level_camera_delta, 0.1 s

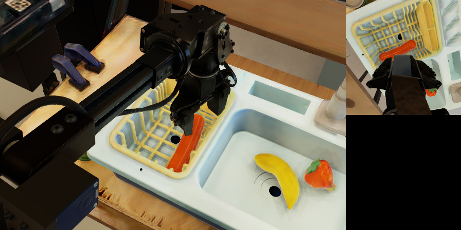R 37 467 352, 1 100 1, 76 -2 65, 46. Camera 597, 0 80 60, 100 0 0

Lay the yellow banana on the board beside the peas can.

R571506477500510500501
